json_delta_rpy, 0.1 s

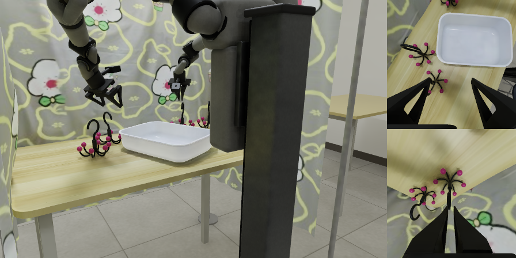R 596 -136 167, 21 -15 -97, 64 77 1, 11. L 403 259 204, 21 -50 -84, -89 -45 4, 87. Camera -679 560 392, 83 -50 -25, -52 -86 0

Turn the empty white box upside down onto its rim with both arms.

{"right": {"position": {"x": -8.5, "y": 1.6, "z": -2.3}, "rotation": {"roll": 3.6, "pitch": 2.8, "yaw": -1.9}, "grip": 0.00}, "left": {"position": {"x": -12.6, "y": -11.1, "z": -6.0}, "rotation": {"roll": -5.0, "pitch": -2.3, "yaw": -0.6}, "grip": 0.98}}
